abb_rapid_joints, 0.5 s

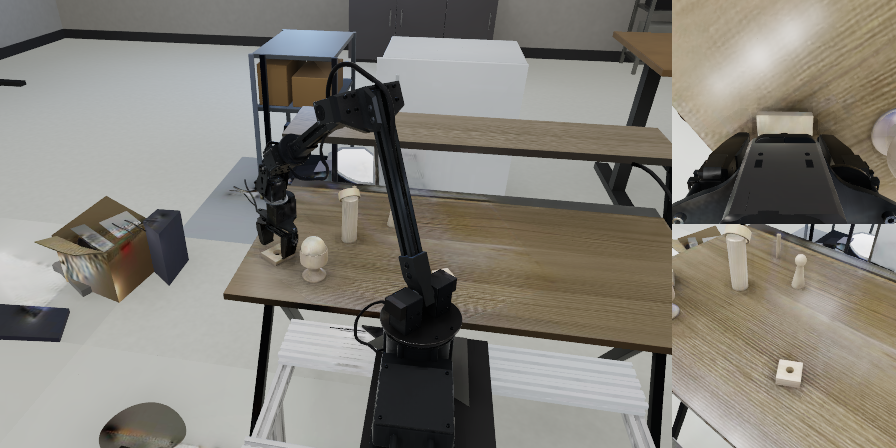R joints 48 21 15 1 50 82, 233 258 25, 2 2 -100, -57 -82 -3, 50. Camera -534 18 548, 84 15 -52, 17 -99 0
MoveAbsJ [47.6,21.1,15.1,1.0,50.2,81.5], vmax, fine, tool0;
g_MoveTo 49.6;

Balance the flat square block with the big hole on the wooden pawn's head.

MoveAbsJ [47.6,22.3,15.6,1.0,48.7,81.5], vmax, fine, tool0;
g_MoveTo 50.4;
